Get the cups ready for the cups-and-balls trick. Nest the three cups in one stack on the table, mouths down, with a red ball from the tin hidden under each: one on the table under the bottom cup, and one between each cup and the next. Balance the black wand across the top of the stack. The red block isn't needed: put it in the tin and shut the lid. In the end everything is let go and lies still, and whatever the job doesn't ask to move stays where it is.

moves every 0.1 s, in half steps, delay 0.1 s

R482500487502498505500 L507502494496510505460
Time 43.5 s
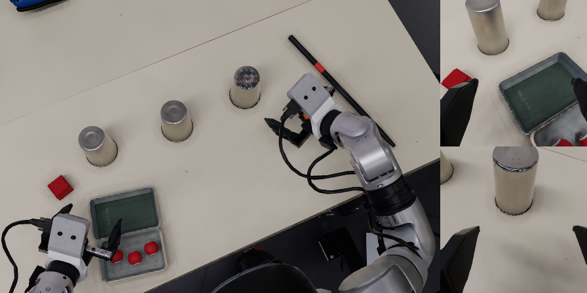C573 R526716338441559555567498574082e570694273 L447713288522554582596503472082e449692209

R465500475507494510500 L511502490491520511460
R428496459514490517500 L522504479484536521465
R401494451518486523500 L529504476479548528484
R381494453520484529500 L534506469476558533494
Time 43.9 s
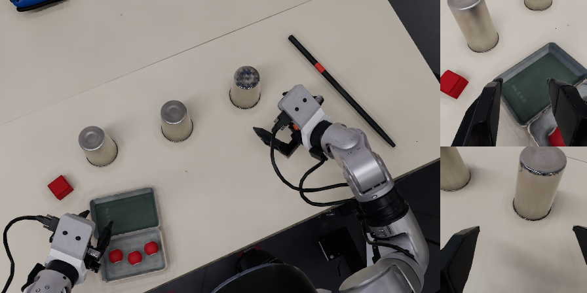C573 R518717333435552555564501576082e567697270 L450713286529561574591507459036e446688209

R375492461523482528500 L539508467474560532500
R383494472520484524500 L537510466474562534500
R399498481517486521500 L537510466472562533500
R423498490513490515500 L534512463472560533500
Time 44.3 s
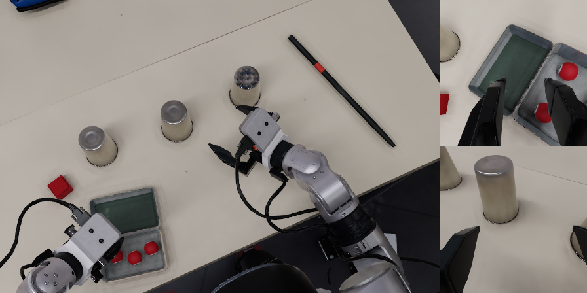C573 R498716327423535553557503582082e559703265 L456714280539577551567514427033e440679213

R442500493510492511500 L533514460472558533500
R465498495506494505500 L527512464475552531500
R480498495504496502500 L521512468476546529500
R489498495 L513510475482532520500
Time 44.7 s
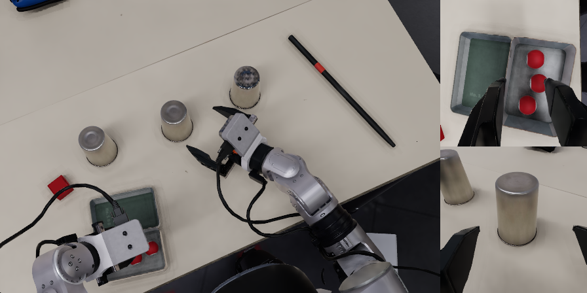C573 R490716327419527552555502584082e555704265 L462715275538589525535511407033e436673219

R491496496 L506508483488522517500
R492496494 L501506492494512508500
R492496494 L498500499499504506500
R494496495 L496498505
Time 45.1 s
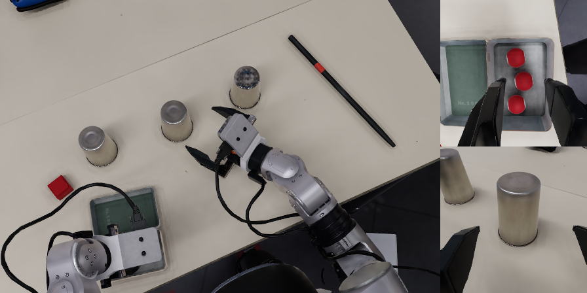C573 R489716327419527552554501584082e554704266 L464716271534593513521506402033e436672223

R496498498 L495496506
L494496508
L495496506
L496498505
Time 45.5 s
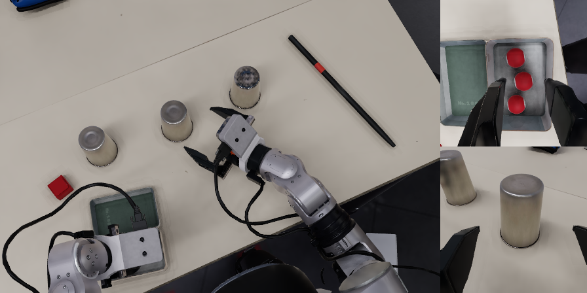C573 R489716326419527552554501584082e554704266 L464716272533593513521506402033e436672223

L497500503
hold
hold
hold
